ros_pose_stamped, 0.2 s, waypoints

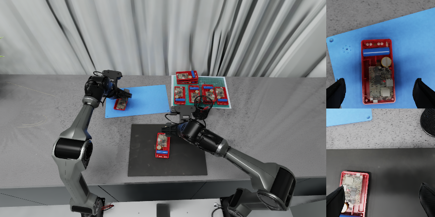R 269 -71 125, 51 7 -86, 4 -100 -5, 84. L 474 218 96, 52 -11 -85, -19 -98 0, 80. Camera -95 18 821, 56 -2 -83, -1 -100 2
right_pose: {position: {x: 0.2689, y: -0.0706, z: 0.1248}, orientation: {x: -0.964, y: -0.011, z: -0.265, w: 0.031}}
right_gripper: {position: 0.0842}
left_pose: {position: {x: 0.4737, y: 0.2176, z: 0.0959}, orientation: {x: 0.957, y: -0.092, z: 0.275, w: 0.029}}
left_gripper: {position: 0.0799}

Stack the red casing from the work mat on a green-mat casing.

right_pose: {position: {x: 0.2398, y: -0.0215, z: 0.0946}, orientation: {x: -0.969, y: 0.015, z: -0.246, w: 0.025}}
right_gripper: {position: 0.0840}
left_pose: {position: {x: 0.4733, y: 0.2182, z: 0.0964}, orientation: {x: 0.957, y: -0.088, z: 0.274, w: 0.023}}
left_gripper: {position: 0.0803}
